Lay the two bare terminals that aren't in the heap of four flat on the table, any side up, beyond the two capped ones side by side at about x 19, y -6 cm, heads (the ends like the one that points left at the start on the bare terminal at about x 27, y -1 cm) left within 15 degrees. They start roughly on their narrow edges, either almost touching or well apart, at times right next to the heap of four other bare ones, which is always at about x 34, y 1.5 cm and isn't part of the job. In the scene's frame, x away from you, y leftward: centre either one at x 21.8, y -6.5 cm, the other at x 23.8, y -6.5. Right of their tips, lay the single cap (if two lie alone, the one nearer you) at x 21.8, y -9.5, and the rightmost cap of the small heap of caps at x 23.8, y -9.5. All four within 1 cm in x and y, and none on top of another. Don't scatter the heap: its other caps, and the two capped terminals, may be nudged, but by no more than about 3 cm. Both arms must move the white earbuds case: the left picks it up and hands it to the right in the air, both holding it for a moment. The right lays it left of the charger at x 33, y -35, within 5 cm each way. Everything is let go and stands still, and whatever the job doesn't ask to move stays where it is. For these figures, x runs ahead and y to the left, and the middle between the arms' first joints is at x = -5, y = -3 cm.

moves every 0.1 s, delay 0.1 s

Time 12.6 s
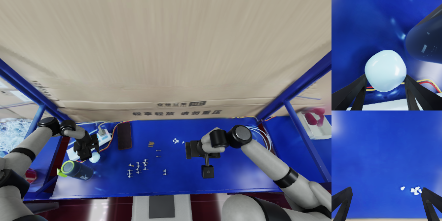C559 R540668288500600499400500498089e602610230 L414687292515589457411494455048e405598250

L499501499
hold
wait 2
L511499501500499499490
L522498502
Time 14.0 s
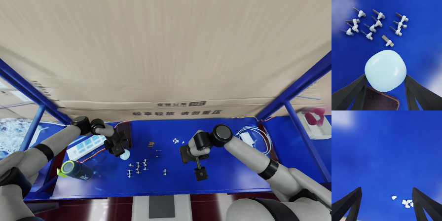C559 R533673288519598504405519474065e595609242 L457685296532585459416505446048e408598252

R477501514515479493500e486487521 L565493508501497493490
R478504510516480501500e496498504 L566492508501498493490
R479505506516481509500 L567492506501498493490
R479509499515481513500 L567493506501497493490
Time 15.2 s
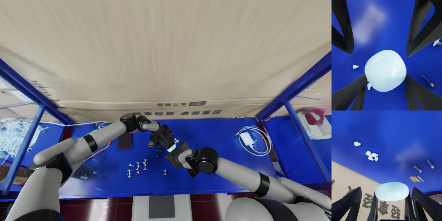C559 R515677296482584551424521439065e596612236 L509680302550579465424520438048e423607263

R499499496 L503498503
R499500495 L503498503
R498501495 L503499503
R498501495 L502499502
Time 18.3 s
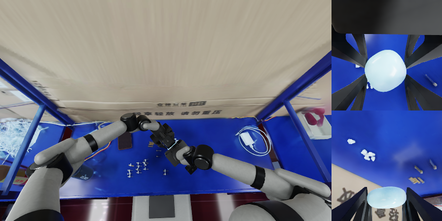C559 R512680300481584550424520438050e594607242 L510680303551579466425521438052e424607263

L500500500500500500514
hold
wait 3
R511502501500502500490 L497497504
R521503502499505501490 L493494508
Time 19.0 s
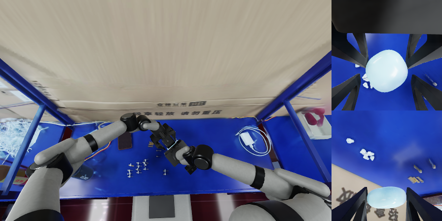C559 R513680300482585550424520438050e595605241 L509680303551579466425521438065e423607263

R540505504498509503490 L480488514500498500500
R553507504497511505490e515465479 L469486516501497501500
R562511502496513504490e513462478 L451489512502491503500
R565510503496514504490 L442490505503487504500
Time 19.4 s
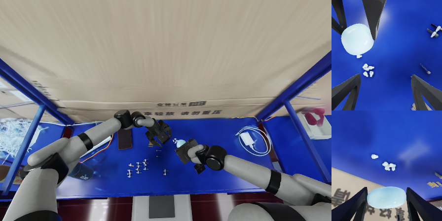C559 R531683301484586549415513449050e599596235 L500675307552579468427521435065e418603260

R563506507498513505490 L436494499503484505500
R563507506498513505490 L433497495503483506500
R562510502497513505490 L433496495503483506500
R560510501498513505490 L433494496503483506500
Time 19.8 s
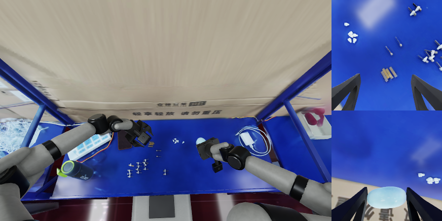C559 R556685305488586550406506466050e602587229 L476673306552584483442520421065e405591248

R555510503499512505490 L435494496502483506500
R549512503499511505490 L438495495502484506500
R529517501499506504490 L453496496501488505500
R512521500500502502490 L467497496500491503500
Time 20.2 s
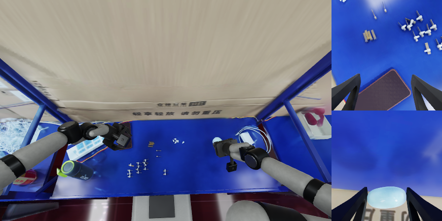C559 R576690307492586550402502481050e603585228 L452671304547588496457518411065e398582237

R500519499 L486498497500495501500
R494514500 L496500497
R496507502 L499500498
R499505502
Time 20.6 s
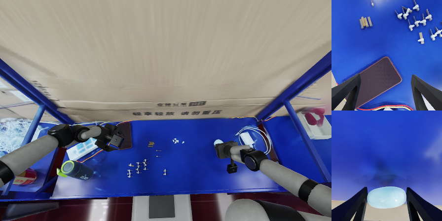C559 R576696307491586550402501481050e603589228 L450670304546589498461518410065e397580234

R498503502
R497502501
R497501501501499501515
R498500501501499501515
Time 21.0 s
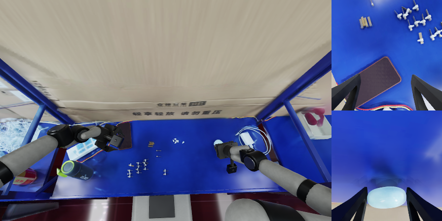C559 R576696307491586550402501481052e603590229 L449670303546589498461518410065e397579234

R498500501500499501512
R498500501
hold
hold
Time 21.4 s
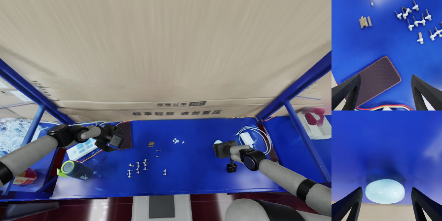C559 R576696307490586550402500481063e603590229 L449670303546589498461518410065e397579234

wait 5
R500496500
R500491500
R498482501500502500500
R495475501499505500500
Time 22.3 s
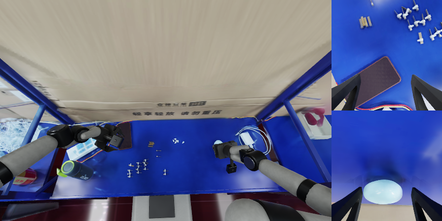C559 R575695306489586549402499480063e603589229 L449670303546589498461518410065e397579234

R486478505495512498460
R477487506491519498460
R461494508488523500474
R452498509486526502494
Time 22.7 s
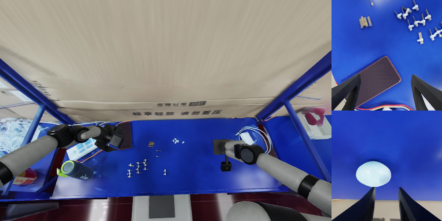C559 R567690307503592539400501506021e601589231 L449670303546589498461518410065e397579234

R449498510486527503500
R450498512487527504500
R454499512488528506500
R452499510488528507500
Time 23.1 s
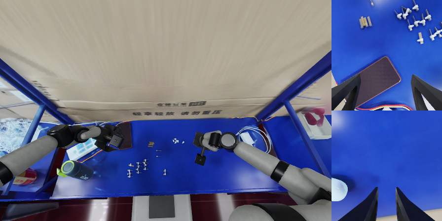C559 R547691310508598517410500544022e597601241 L449670303546589498461518410065e397579234

R455501508489525507500
R457503506489523508500e481534516
R471505503492517506500e486526510
R480511497494510504500
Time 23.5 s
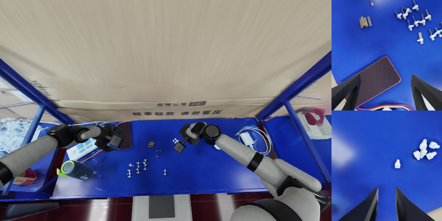C559 R531690315501600504428498570022e590611247 L449670303546589498461518410065e397579234

R492511494496505502500
R498509494497502500500
R499504495
R499502497
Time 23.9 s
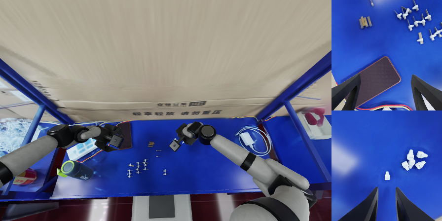C559 R529693314500600501431499572022e588615248 L449670303546589498461518410065e397579234

R500501497
R500501496
R501501496
R501501497
R501501497
R501501498
hold
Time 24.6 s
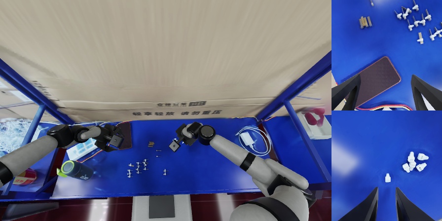C559 R529694313501600501431500573022e588615248 L449670303546589498461518410065e397579234

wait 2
R498505499500497500500
R496511498500494500500
R495513499500495501500
R495511501
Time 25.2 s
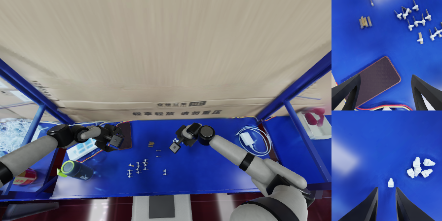C559 R529697312501600498428502570022e587616248 L449670303546589498461518410065e397579234

R497507502
R497505502
R497503502
R497502502
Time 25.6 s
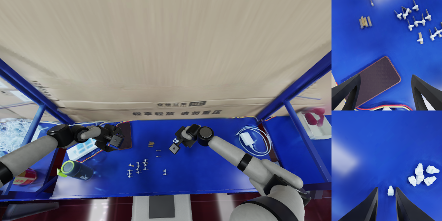C559 R529699312501600498429502570022e587617248 L449670303546589498461518410065e397579234

R497501502502499500495
R498500502502499500495
R497500502501499501493
R499501502501500501493
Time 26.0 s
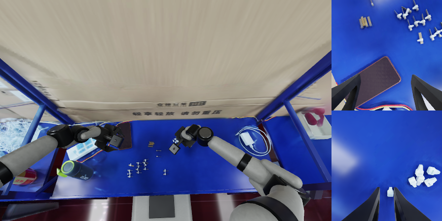C559 R529699312501600499428501570016e587618248 L449670303546589498461518410065e397579234

R498500502501500501493
R499500501501499500495
R499500500500499500495
R499500501500500500495
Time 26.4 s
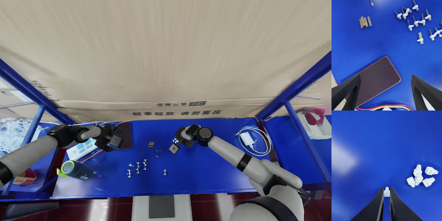C559 R529699312501600500428501569006e586618248 L449670303546589498461518410065e397579234

R499500500500500500495
R500500500500500500495
R501500500500500500495
R501495500500500500506
R501491500
R501482501
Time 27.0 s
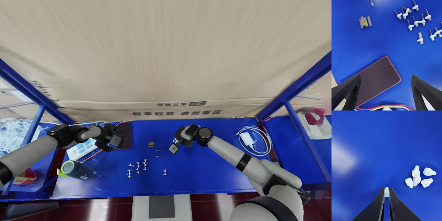C559 R528699312500600500427500569006e587617248 L449670303546589498461518410065e397579234

R502475500
R504480502
R505490504
R504498501
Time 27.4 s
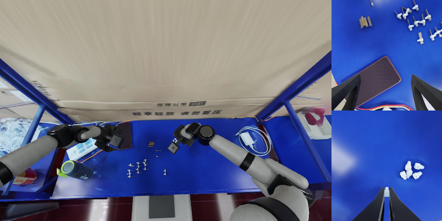C559 R527693312499600500427499568006e588615248 L449670303546589498461518410065e397579234

R504499500
R504499500
R504499500
R503499500
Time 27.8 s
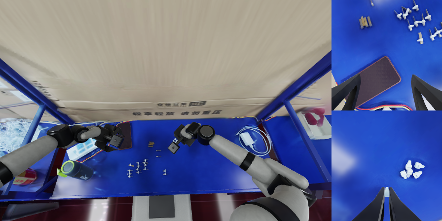C559 R527693312499600500427500568006e588615248 L449670303546589498461518410065e397579234

R502499501
R501498501
hold
hold
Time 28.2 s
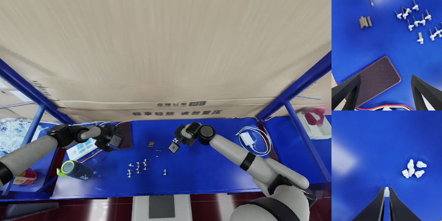C559 R528692312500600499427500569006e588614248 L449670303546589498461518410065e397579234

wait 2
R497500493500503500500
R493500487500506500500
R484502470500511500500
R479504458499516500500
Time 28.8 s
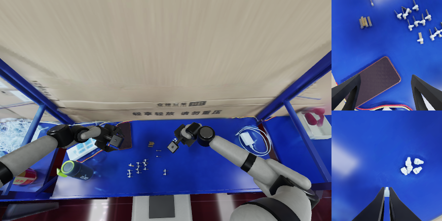C559 R526690309500600502436499577006e589615247 L449670303546589498461518410065e397579234

R476506450498518501500
R477504453499519500500
R478504457500517500500e494508497
R478506460500515501500e491508502
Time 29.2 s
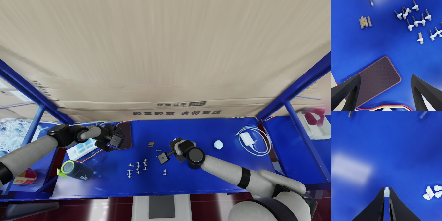C559 R518693288502600498459503591006e589618243 L449670303546589498461518410065e397579234

R481509476502509501500
R485509492504504502500
R490511496503501502500
R494513493
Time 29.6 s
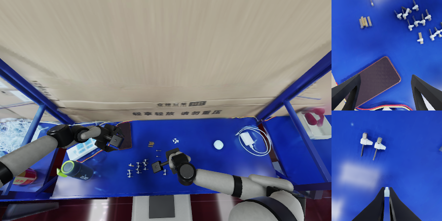C559 R514696281501600499468501595006e586621243 L449670303546589498461518410065e397579234

R494510495e496502503
R493507497e496501504
R495503498
R496502499
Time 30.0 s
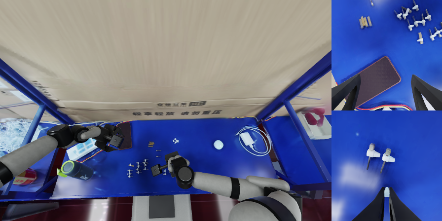C559 R513699279501600499468501595006e585622243 L449670303546589498461518410065e397579234

R496502499
R496502499
R497502499
R496502499
R497502499
R497502499
R496502499
R497501499
R497501500500500500514
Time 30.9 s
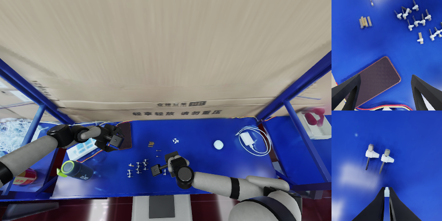C559 R513699280501600500468501595006e585622243 L449670303546589498461518410065e397579234

R497501500500500500512
R497501498500499500508
R499501497
hold
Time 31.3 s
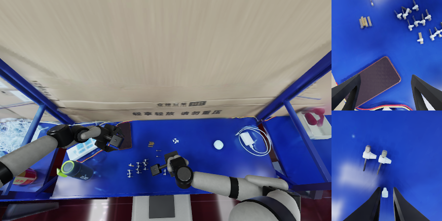C559 R513699280501600500468500595016e585622244 L449670303546589498461518410065e397579234

hold
R499496499
R499492499
R502486504500503500514
R505479512500505500514
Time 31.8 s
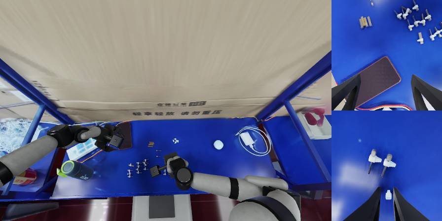C559 R512698278500600499468501595022e585622244 L449670303546589498461518410065e397579234

R510480526500510500508
R515484536501515499500
R517489542501518499500e495495514
R515493544500519500500e492497516
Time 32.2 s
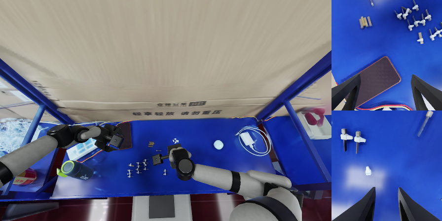C559 R517692289501600498486502599029e584621247 L449670303546589498461518410065e397579234

R516491551502520500500
R515491550502520500500
R510495538500516501500
R507498530500513501500
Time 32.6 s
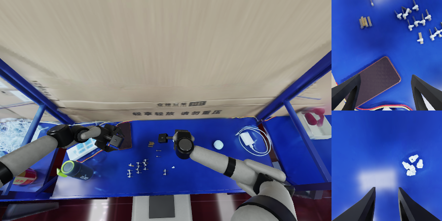C559 R523691309501600500513500599029e580621252 L449670303546589498461518410065e397579234

R502502517500507501500
R500505508499504501500e494499506
R499506503e497498504
R501504506
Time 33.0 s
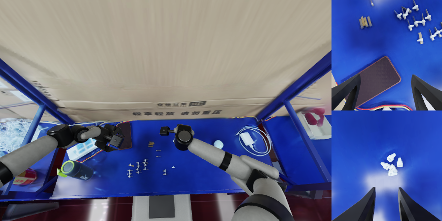C559 R524693312500600498521502598029e577623254 L449670303546589498461518410065e397579234

R499501506
R499501504
R499499504
R500498504
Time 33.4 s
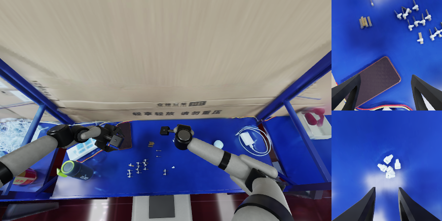C559 R523694313500600499521501598029e577623255 L449670303546589498461518410065e397579234

R500498504
R500498504
R500498504
R500498503
R500499503
R500499502
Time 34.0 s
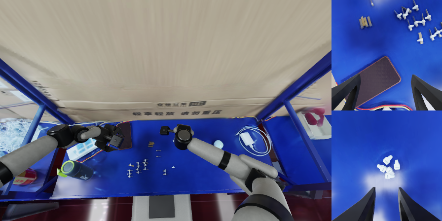C559 R523694313500600499521501598029e577623255 L449670303546589498461518410065e397579234

hold
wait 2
R500502501500499500500
R499504501500498500500
R498504502500497499500
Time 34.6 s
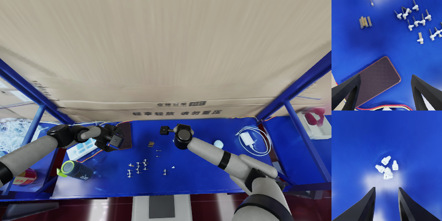C559 R523694314500600500519500598029e576623255 L449670303546589498461518410065e397579234

R497505501
R497505501500497500500
R497505500500497500500
R499504500
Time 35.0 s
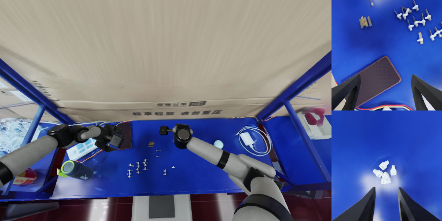C559 R522695315500600500516500599029e576623255 L449670303546589498461518410065e397579234

R500505499
R500506499
R500508498
R500507498
